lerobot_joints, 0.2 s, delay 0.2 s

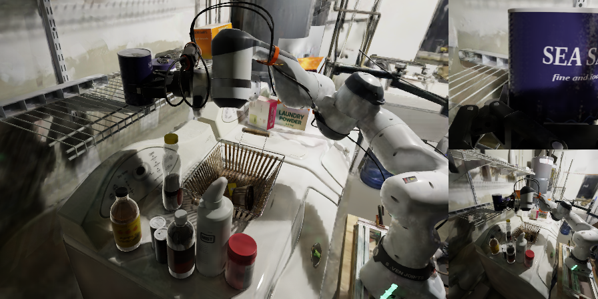R joints 123 -78 -75 -109 34 213 69, 790 78 371, 92 40 -2, 40 -92 2, 85. Camera 262 657 632, 33 -78 -53, -91 -42 6
{"j1.pos": 122.8, "j2.pos": -77.7, "j3.pos": -75.0, "j4.pos": -109.2, "j5.pos": 34.0, "j6.pos": 213.1, "j7.pos": 69.1, "grip.pos": 97}

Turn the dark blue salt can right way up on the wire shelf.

{"j1.pos": 121.7, "j2.pos": -78.8, "j3.pos": -76.3, "j4.pos": -112.3, "j5.pos": 27.6, "j6.pos": 213.9, "j7.pos": 76.0, "grip.pos": 51}
